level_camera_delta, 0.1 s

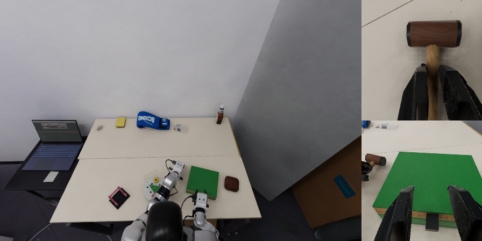R 115 909 308, 14 29 95, 99 -1 -15, 36. L -18 996 477, 18 71 68, 91 15 -40, 13. Camera 1023, 0 73 69, 100 0 0

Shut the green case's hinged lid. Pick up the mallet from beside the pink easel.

R501500500496499500501 L500511496497500500487
